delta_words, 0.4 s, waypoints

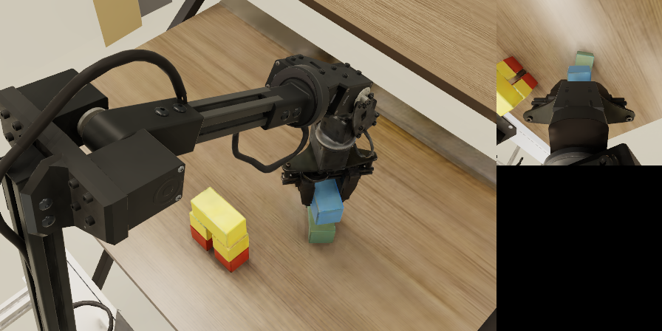R 85 511 339, -3 100 -2, 99 3 16, 29. Camera 592, 0 81 59, 100 0 0

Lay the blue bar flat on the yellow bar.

R left 61 up 36 near 14 tipaway 1 ccw 19 close 20
